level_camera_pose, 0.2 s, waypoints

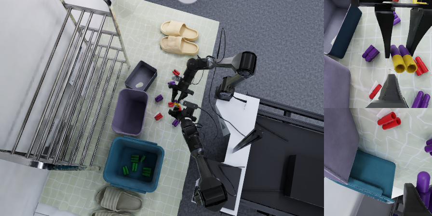R 77 1171 352, -37 62 -69, 92 36 -17, 28. L 91 1114 293, -14 73 67, 92 35 -19, 49. Camera 1309, 0 97 26, 100 0 0
R519793338463562431592536483028 L523779323486573567592535481049

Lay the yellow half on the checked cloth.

R519793338463562431592536483000 L522782326486573567592535481049
